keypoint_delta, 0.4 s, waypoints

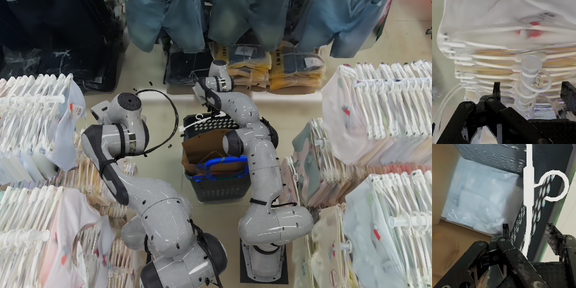R -37 1414 967, -14 97 -19, -41 11 90, 48. L -425 986 528, -51 86 3, 3 5 -100, 74. Camera 1983, -1 88 48, 100 1 0

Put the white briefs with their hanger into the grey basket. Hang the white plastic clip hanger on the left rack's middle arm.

R494522497499501504503500496 L490518500500500494499500503
